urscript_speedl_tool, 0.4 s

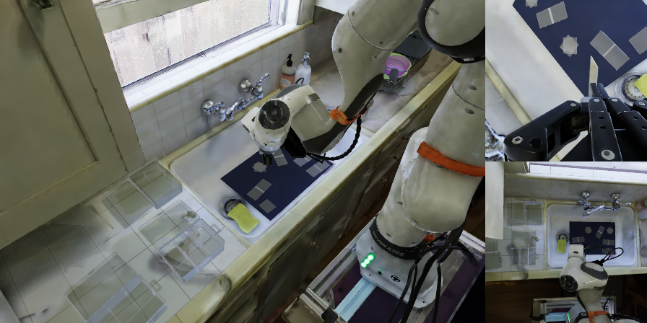R 78 721 734, 2 85 53, -1 53 -85, 1. Camera 868, 0 73 69, 100 0 0

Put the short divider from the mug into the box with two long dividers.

speedl(in_tool([-0.072, 0.078, -0.042, -0.17, -0.11, -0.21]), a=5)
rq_move(255)
